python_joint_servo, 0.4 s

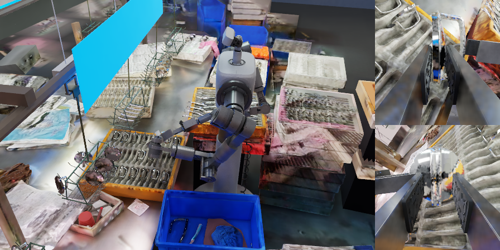R joints 67 -109 -100 -99 38 19 -17, 365 -50 291, 87 37 -34, 4 -73 -68, 28. L joints 66 105 80 83 -38 -101 -134, 408 4 289, 7 -81 -58, -80 -39 46, 13. Camera 36 1616 1520, 11 -82 -56, -99 -14 0
right.servo_j([1.174, -1.897, -1.737, -1.736, 0.658, 0.330, -0.297])
right.gripper.move(0.028)
left.servo_j([1.144, 1.834, 1.390, 1.447, -0.656, -1.764, -2.344])
left.gripper.move(0.013)

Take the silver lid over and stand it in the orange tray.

right.servo_j([1.437, -1.929, -1.405, -1.968, 0.369, 1.184, -0.188])
left.servo_j([1.046, 1.757, 1.584, 1.493, -0.618, -1.824, -2.388])
left.gripper.move(0.000)
